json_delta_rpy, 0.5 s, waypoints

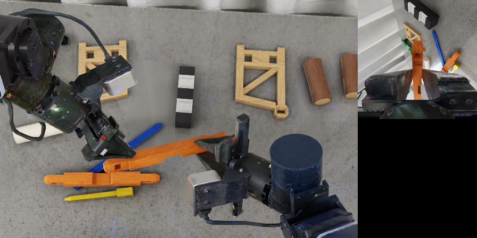R 369 -28 154, 52 72 -46, -66 -1 -75, 16. L 357 88 204, -21 -64 -74, 69 44 -57, 43. Camera 163 2 834, 35 1 -94, 2 -100 0

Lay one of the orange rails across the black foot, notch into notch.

{"right": {"position": {"x": -0.1, "y": 0.0, "z": -0.1}, "rotation": {"roll": 0.1, "pitch": 0.0, "yaw": 0.0}, "grip": 0.00}, "left": {"position": {"x": -9.7, "y": -21.6, "z": -23.7}, "rotation": {"roll": -0.3, "pitch": 0.7, "yaw": 0.2}, "grip": 0.50}}
